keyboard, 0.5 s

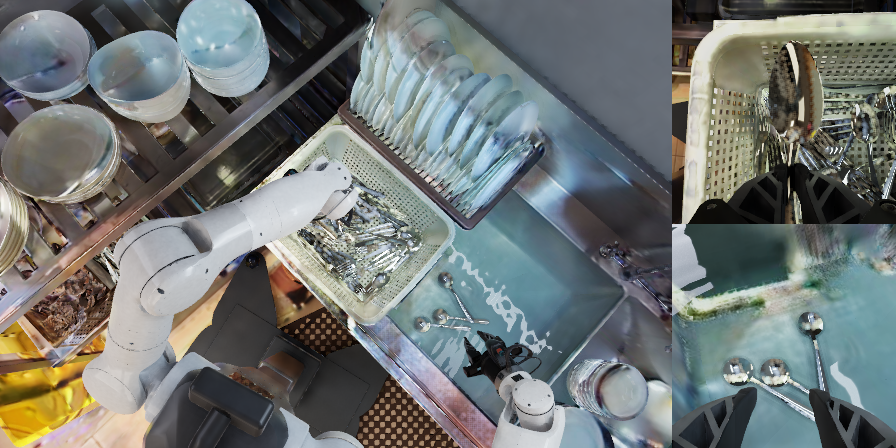R 356 1186 -44, -24 81 54, 92 0 40, 37. L -64 1021 255, -20 97 11, 68 6 73, 4. Camera 1367, 0 98 21, 100 0 0

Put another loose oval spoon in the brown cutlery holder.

L> a80 r9 s37 i6 q1 j6 x4
